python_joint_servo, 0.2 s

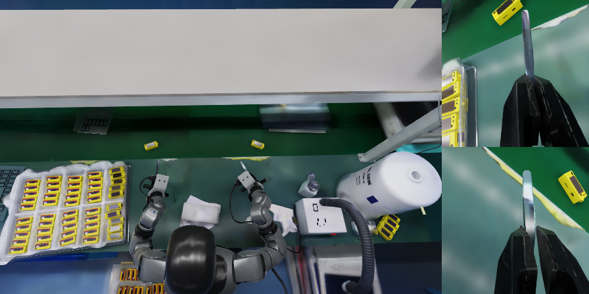R joints -20 -37 5 -32 -2 67 26, 340 -190 74, 78 13 -62, 47 -77 43, 8. L joints -24 35 -2 -40 -32 90 30, 325 216 74, 81 24 -54, -6 -88 -48, 4. Camera 50 -46 1017, 41 -2 -91, -1 -100 2
right.servo_j([-0.357, -0.644, 0.092, -0.557, -0.031, 1.177, 0.460])
right.gripper.move(0.008)
left.servo_j([-0.422, 0.605, -0.032, -0.701, -0.553, 1.575, 0.522])
left.gripper.move(0.004)

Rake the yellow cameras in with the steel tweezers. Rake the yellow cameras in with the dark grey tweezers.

right.servo_j([-0.496, -0.756, 0.214, -0.478, -0.080, 1.209, 0.478])
right.gripper.move(0.000)
left.servo_j([-0.598, 0.776, -0.181, -0.577, -0.573, 1.593, 0.438])
left.gripper.move(0.000)
